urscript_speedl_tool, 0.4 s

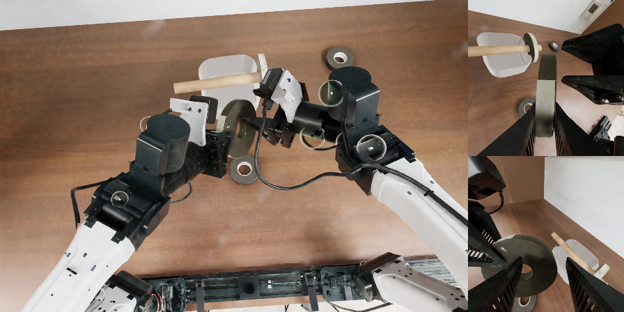R 28 542 276, -84 35 41, 43 -3 90, 56. L -21 562 225, 55 57 61, 83 -45 -33, 17. Camera 791, -1 95 31, 100 1 0

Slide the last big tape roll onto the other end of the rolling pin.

speedl(in_tool([0.002, 0.004, -0.049, -0.01, -0.01, 0.02]), a=5) # right
rq_move(104) # right
speedl(in_tool([-0.001, -0.015, 0.000, 0.02, -0.01, 0.01]), a=5) # left
rq_move(255) # left
